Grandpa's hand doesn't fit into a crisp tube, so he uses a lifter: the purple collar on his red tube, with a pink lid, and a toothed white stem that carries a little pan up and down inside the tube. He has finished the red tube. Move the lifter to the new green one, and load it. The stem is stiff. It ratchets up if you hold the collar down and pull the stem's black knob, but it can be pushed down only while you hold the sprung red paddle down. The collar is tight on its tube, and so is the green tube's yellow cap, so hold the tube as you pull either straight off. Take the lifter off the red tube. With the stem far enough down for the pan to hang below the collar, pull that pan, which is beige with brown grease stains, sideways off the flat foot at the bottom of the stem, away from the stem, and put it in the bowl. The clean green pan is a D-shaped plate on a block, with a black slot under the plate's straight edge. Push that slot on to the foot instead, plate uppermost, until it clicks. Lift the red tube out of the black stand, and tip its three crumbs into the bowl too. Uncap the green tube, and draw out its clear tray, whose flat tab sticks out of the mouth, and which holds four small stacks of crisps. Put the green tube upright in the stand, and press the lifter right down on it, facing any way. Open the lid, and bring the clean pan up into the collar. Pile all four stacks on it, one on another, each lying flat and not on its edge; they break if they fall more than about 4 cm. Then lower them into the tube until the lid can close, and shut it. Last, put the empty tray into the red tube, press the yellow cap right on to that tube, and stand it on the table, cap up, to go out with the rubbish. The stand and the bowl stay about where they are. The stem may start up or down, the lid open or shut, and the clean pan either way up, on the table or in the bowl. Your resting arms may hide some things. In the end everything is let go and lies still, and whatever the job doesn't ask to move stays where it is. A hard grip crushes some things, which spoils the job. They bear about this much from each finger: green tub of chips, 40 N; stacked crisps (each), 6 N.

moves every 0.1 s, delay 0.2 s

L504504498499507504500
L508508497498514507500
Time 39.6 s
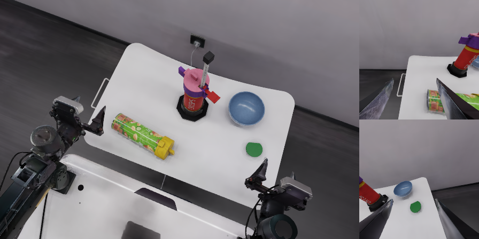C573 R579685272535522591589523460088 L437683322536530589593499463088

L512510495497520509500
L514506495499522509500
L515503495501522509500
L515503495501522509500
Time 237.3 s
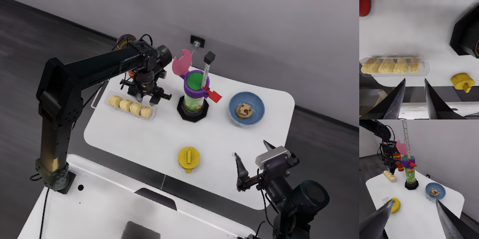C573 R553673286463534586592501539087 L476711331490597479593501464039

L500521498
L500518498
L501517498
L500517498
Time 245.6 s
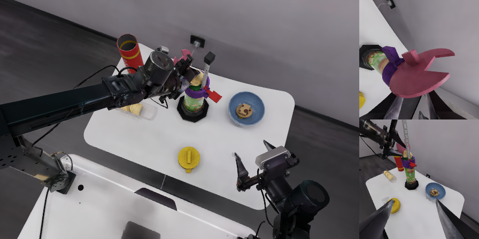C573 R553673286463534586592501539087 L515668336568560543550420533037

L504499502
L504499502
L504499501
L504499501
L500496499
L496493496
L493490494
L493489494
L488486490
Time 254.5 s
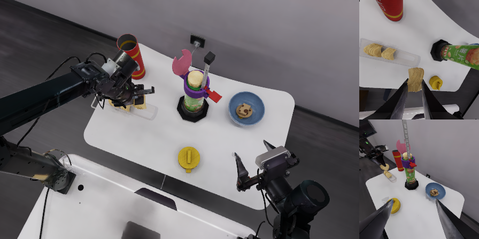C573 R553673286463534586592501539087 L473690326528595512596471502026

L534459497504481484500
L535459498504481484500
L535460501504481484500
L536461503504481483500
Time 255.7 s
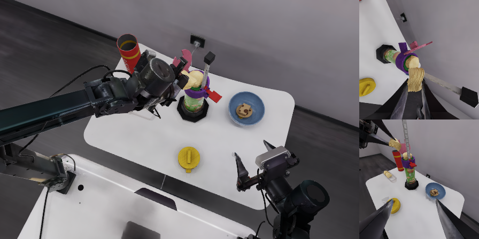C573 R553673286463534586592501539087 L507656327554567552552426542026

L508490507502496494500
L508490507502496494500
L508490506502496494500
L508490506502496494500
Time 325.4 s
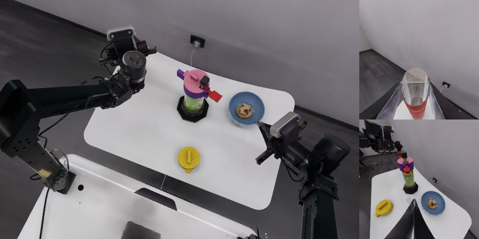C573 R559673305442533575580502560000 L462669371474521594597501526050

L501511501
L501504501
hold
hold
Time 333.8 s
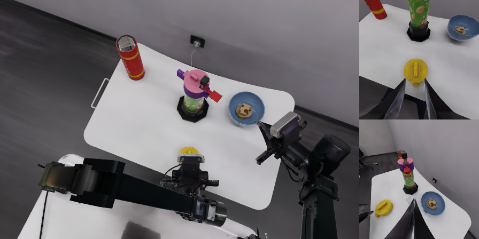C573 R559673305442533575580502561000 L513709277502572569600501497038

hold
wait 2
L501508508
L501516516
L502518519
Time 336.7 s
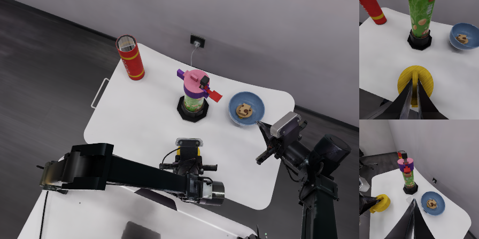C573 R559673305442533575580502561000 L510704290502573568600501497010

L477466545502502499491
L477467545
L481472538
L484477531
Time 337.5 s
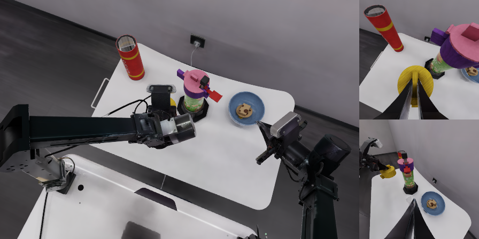C573 R559673305442533575580502561000 L492683321500572570600502499010

L484480528
L491485519
L492487518500503499491
L489484522499503498491
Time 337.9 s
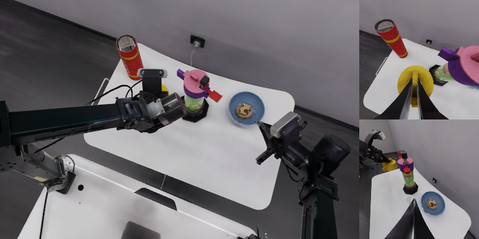C573 R559673305442533575580502561000 L486678329499571570600503499010

L484479529500502498491
L491485519501503498491
L493485518501503498491
L489483522500503498491
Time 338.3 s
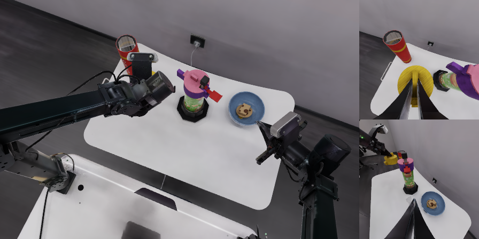C573 R559673305442533575580502561000 L480673338499572570600503497010

L484479529500503498491
L491483520501503498491
L492484518501504498491
L488483521500504498491
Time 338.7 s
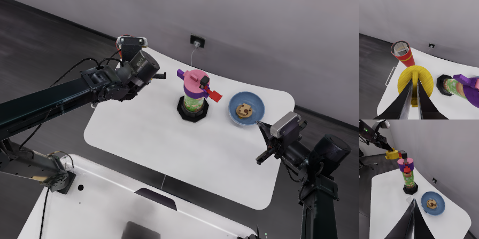C573 R559673305442533575580502561000 L474668346500572569600504496010

L484479527501503497491
L490483519501503498491
L493487514501504498491
L493488513501504498491
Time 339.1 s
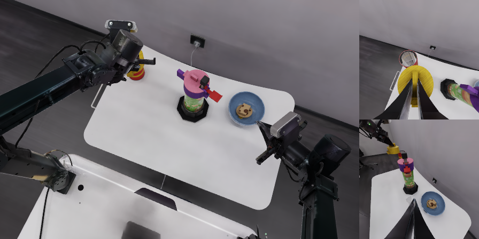C573 R559673305442533575580502561000 L467663354501573568600503494010

L491488513501503498491
L494487511502503498491
L497489509501503498491
L499490508501503497491
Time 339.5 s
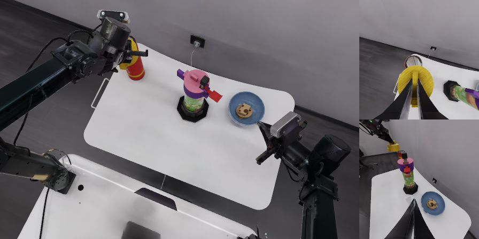C573 R559673305442533575580502561000 L463661358503573568600504492010

L500492506501503497491
L499493506501502498491
L499491507502502498491
L499491507502502498491
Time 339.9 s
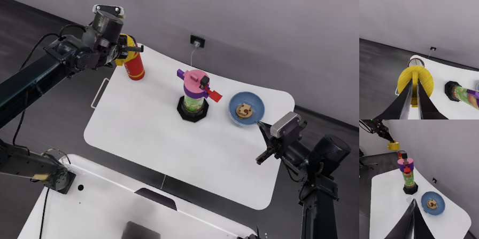C573 R559673305442533575580502561000 L461659360504574568599503490010

L501493505501502498491
L504494503501502498491
L504495502501502498491
L504496502
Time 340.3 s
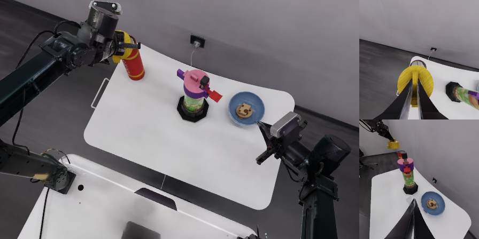C573 R559673305442533575580502561000 L459658362505573568599503490010

L504496502501501498491
L504496502
L504496502502501498491
L504496502502501498491
L504496503502501498491
L504495503502501497491
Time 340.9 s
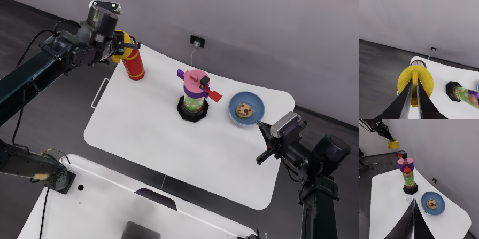C573 R559673305442533575580502561000 L459658362505574567599504489010

L504495503502501497491
L504495503502501497491
L504495502502501498491
L504495502502501498491
L510498512503501505491
L515502522503500512491
L516505526504500517491
L514505525504500519491
L509507518503500514491
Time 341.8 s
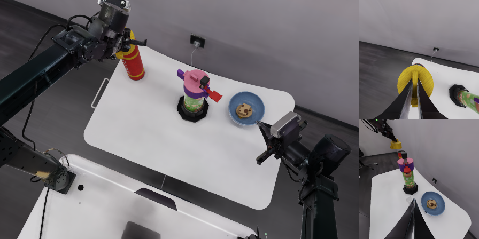C573 R559673305442533575580502561000 L463659367497573568598514489010

L505510511503500508491
L503509505502500502491
L503507504
L504507504
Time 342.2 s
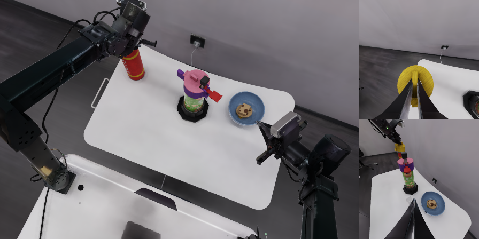C573 R559673305442533575580502561000 L466664372485571569595530489010

L503507504
L500503504
L495499504
L494496503
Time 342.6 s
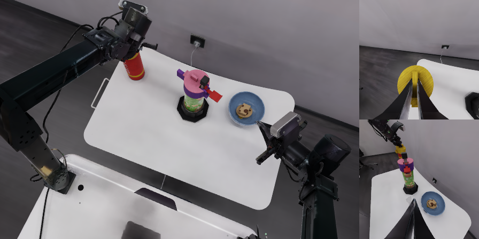C573 R559673305442533575580502561000 L466668372485570570595531489010

L493496503
L496496503501501492491
L498497503501501487491
L499497504501501483491
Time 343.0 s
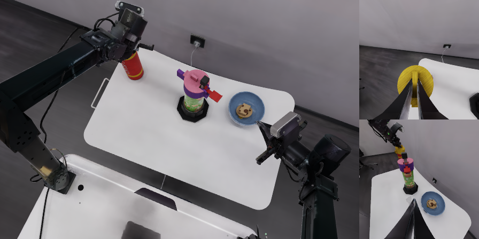C573 R559673305442533575580502561000 L463669373485570569595531490010

L501498503500501482491
L502500502499502482491
L501501501499502482491
L504502501499501488491
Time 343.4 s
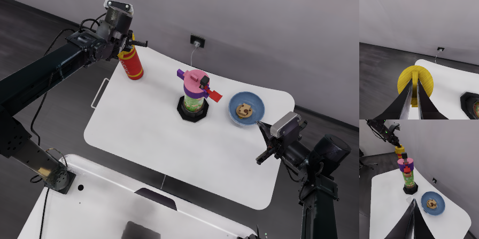C573 R559673305442533575580502561000 L460669373497572569598514490010

L507503500499501494491
L506507498498501498491
L505510497497502499491
L503513496496502500491
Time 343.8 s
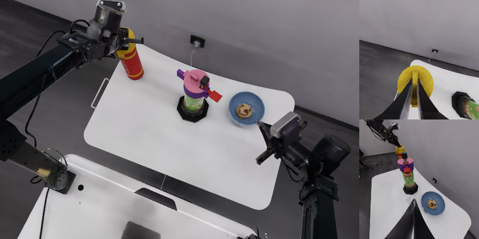C573 R559673305442533575580502561000 L460669374505573569599503490010

L502517494494502501491
L502519494494502501491
L502520494495502500491
L502518494496502500491
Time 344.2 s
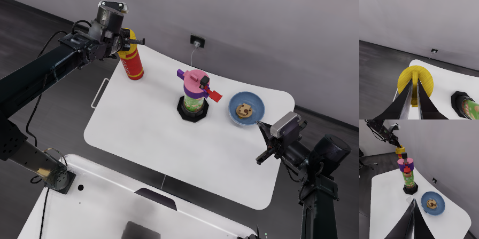C573 R559673305442533575580502561000 L460671374505573568599503490010

L502517494496502500491
L501516493495502500491
L501516493495502500491
L502516493495502500491
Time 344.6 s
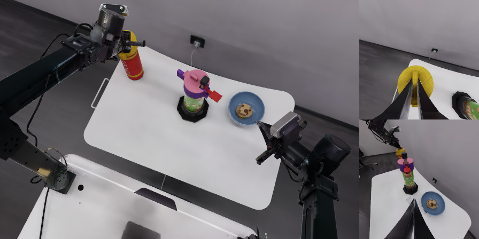C573 R559673305442533575580502561000 L460672374505573568599502490010

L502517494494502501491
L502517493494502501491
L502517493494502501491
L502511496496502500491
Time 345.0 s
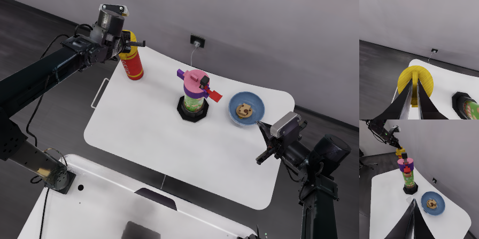C573 R559673305442533575580502561000 L460672374506573569599502490010

L502504498498502499491
L503502499499501499491
L503500500500501499491
L503500500
L503501500
L502501500
L502500500
L503500500
L503501500
L502501500
L502500500
L503500500
L503501500
L502501500
L502501500
L502500500
L501499500
L499498501500500500491
L499498500500500500531
L500498500500500500531
L501498501501500499523
L502497502501501499505
L502496503
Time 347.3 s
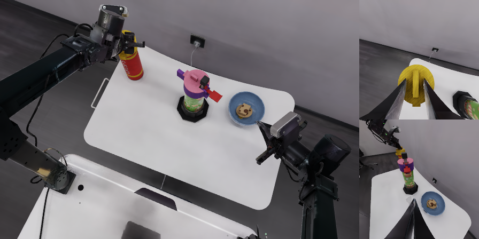C573 R559673305442533575580502561000 L460673373504574568599503490037

L502496503
L503496502
L504496502
L503496502
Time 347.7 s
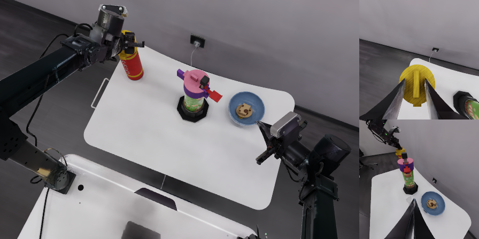C573 R559673305442533575580502561000 L459673373504574568599503490040

L503496502
L503497502
L503496502
L504496502
L503487497
L502478492
L500467482502500498510
L500461475502500498510
L499459468501500498526
L497460464501500499522
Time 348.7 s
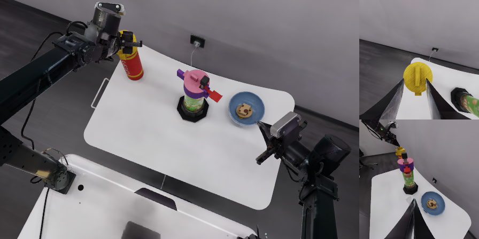C573 R559673305442533575580502561000 L459666368504573568599503490046

L498475477500500499512
L499490492
hold
L502499501
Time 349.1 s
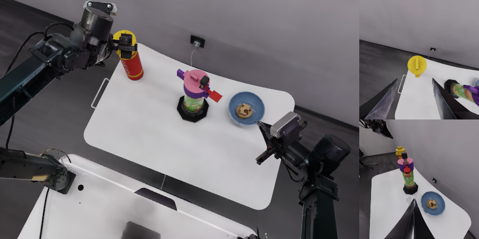C573 R559673305442533575580502561000 L458653358505573568599503489070

L503498502
L503498502
L502498502
L502497502
L502497502
L502497502
L502497502
L503497502
L503497501
L502498501
L502498501
R500500500500500500540 L502498501
R501500500500500500540 L502498501
R500500500500500500540 L502498502
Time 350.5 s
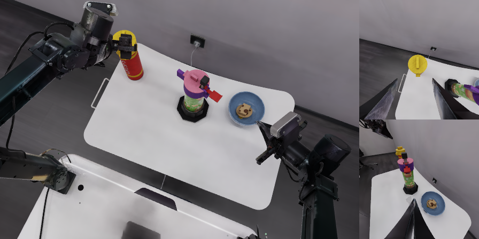C573 R559673305442533575580502561005 L458654358505573568599503489071

R500500500500500500538 L502498501
R500500500500500500525 L502498501
R500500500500500500511 L502498501
L503498501
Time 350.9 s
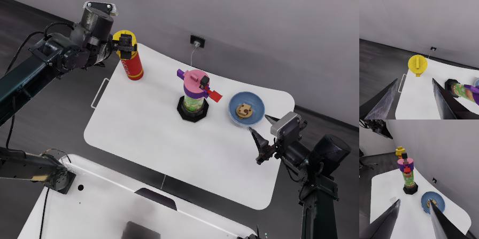C573 R559673305442533575580502561063 L458654358505573568599503489071

L503498501
L502498501
L501498501
L502498501
L502498501
L501499501
L502499501
L502499501
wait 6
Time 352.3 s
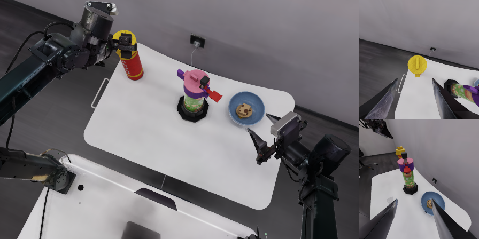C573 R559673305442533575580502561070 L458653358505573568599503489071

hold
hold
hold
hold
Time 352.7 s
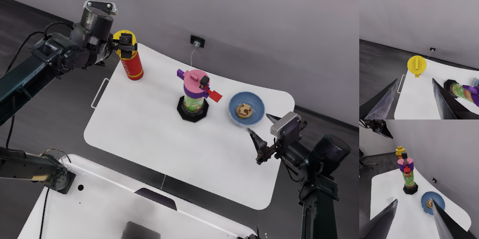C573 R559673305442533575580502561070 L459653358506573568599502489071

hold
hold
hold
hold
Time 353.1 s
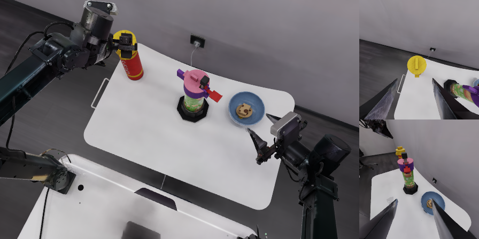C573 R559673305442533575580502561070 L459653358506573568599502489071

done
